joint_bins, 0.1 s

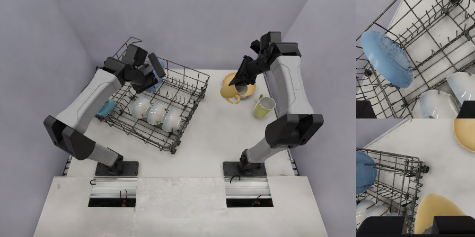R joints -1 89 99 -76 -26 24, 302 -219 278, 38 43 -82, -21 -82 -53, 4. L joints -28 83 87 -60 -3 38, 312 178 250, 53 -22 -82, -79 -47 -39, 36. Camera -191 10 855, 49 0 -87, 0 -100 0

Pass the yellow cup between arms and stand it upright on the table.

125 127 126 126 131 126 0 130 130 129 126 125 127 123
